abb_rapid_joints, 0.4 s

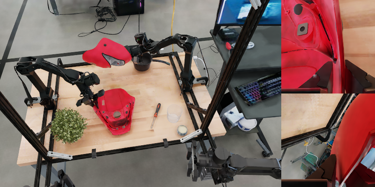R joints -38 96 53 19 -30 -132, 223 -43 178, 10 92 -38, -46 38 80, 6. L joints -6 83 45 -25 24 81, -110 152 88, -46 -36 -82, -5 93 -38, 7. Camera -888 5 1172, 61 -10 -79, -16 -99 0
T_ROB_R: MoveAbsJ [-37.8,95.8,52.8,18.8,-29.8,-132.4], vmax, fine, tool0;
T_ROB_R: g_MoveTo 5.6;
T_ROB_L: MoveAbsJ [-6.1,83.2,45.0,-25.3,24.0,80.5], vmax, fine, tool0;
T_ROB_L: g_MoveTo 7.2;

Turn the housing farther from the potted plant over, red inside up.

T_ROB_R: MoveAbsJ [-37.7,95.3,51.5,22.3,-28.5,-135.6], vmax, fine, tool0;
T_ROB_R: g_MoveTo 0.0;
T_ROB_L: g_MoveTo 0.0;
